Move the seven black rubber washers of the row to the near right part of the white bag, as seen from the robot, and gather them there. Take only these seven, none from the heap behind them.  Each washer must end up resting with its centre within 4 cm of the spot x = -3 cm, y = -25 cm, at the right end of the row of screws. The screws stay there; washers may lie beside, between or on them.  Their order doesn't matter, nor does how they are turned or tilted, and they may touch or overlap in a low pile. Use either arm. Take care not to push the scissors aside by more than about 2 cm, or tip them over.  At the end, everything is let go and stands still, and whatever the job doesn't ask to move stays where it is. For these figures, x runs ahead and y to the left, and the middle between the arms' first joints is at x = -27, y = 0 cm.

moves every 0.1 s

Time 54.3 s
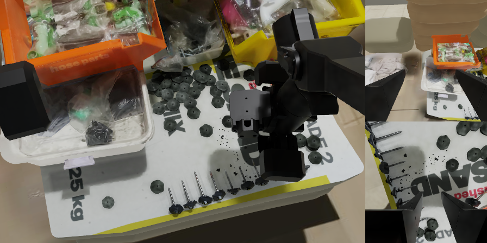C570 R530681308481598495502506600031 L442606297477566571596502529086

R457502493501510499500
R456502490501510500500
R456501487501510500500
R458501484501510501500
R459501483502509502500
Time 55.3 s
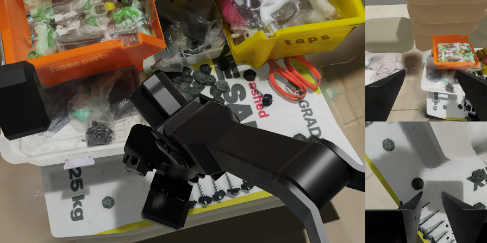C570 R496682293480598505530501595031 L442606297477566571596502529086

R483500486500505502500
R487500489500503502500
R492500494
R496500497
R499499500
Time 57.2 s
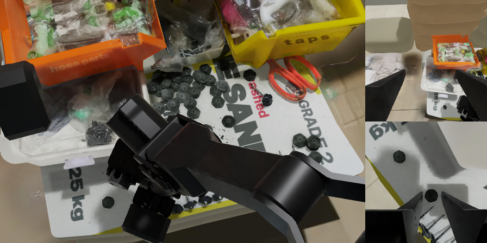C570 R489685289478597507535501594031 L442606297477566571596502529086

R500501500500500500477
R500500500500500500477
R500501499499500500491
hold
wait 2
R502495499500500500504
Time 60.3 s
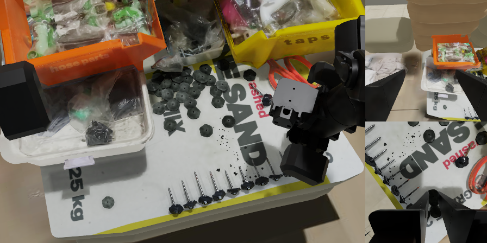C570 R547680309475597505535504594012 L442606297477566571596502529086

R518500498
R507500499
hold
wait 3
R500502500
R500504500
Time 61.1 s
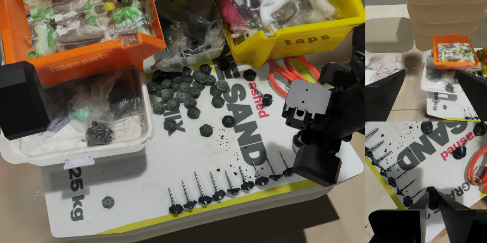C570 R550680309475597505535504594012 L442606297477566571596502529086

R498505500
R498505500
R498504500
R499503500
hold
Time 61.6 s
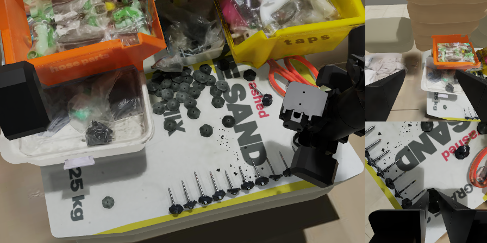C570 R549682309475597505534504594012 L442606297477566571596502529086

hold
hold
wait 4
R500499501500501500523
R500499500500501501523
R502493499500500501515
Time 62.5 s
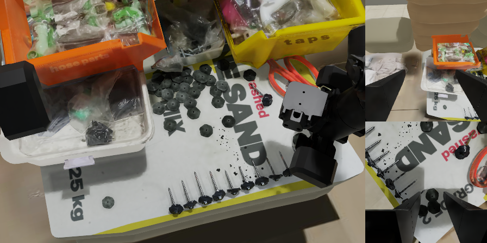C570 R549682309474597505535505593036 L442606297477566571596502529086

R503488499
R504485500
R504485499
R504485499
R504485498
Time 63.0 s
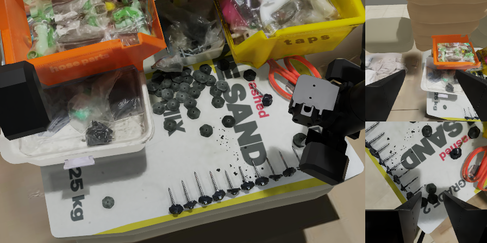C570 R551675308474596504535505594035 L442606297477566571596502529086

R502490499
R502491499
R503488499
R504485499
R504485498
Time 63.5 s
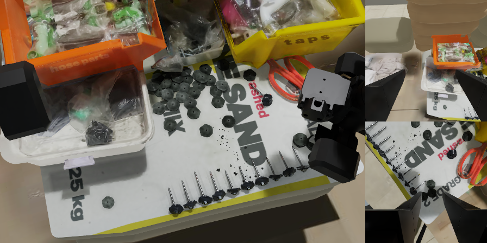C570 R552669308474596504535505594035 L442606297477566571596502529086

R503485498
R504485499
R502491499
R501496500
hold
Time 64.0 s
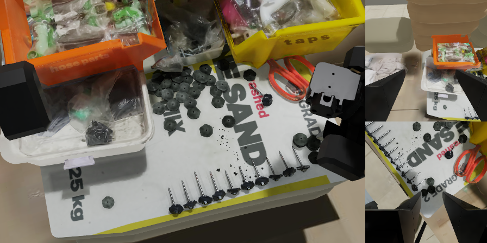C570 R554665308474596504535505594035 L442606297477566571596502529086

hold
hold
hold
hold
hold
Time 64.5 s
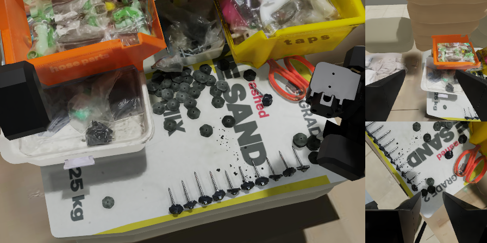C570 R554665308474596504535505594035 L442606297477566571596502529086

hold
hold
hold
hold
hold
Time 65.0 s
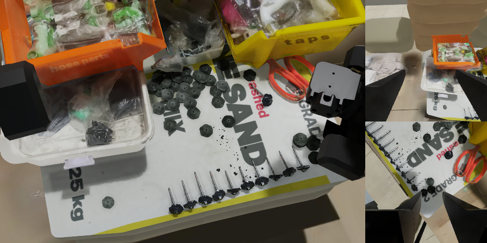C570 R554665308474596505535505594035 L442606297477566571596502529086

done
